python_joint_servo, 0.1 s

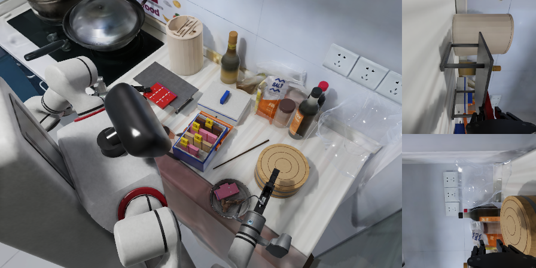R joints -13 80 -128 -99 -152 32 -80, 382 -187 161, 86 52 0, 0 0 -100, 28. L joints 37 -107 75 52 34 92 223, 207 362 89, 94 -33 1, -1 0 100, 25. Camera 9 -397 978, 27 46 -84, 86 -50 0
right.servo_j([-0.220, 1.405, -2.241, -1.737, -2.661, 0.563, -1.397])
right.gripper.move(0.028)
left.servo_j([0.645, -1.860, 1.306, 0.900, 0.601, 1.603, 3.888])
left.gripper.move(0.025)

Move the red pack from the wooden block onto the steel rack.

left.servo_j([0.672, -1.867, 1.313, 0.908, 0.602, 1.616, 3.899])
left.gripper.move(0.026)
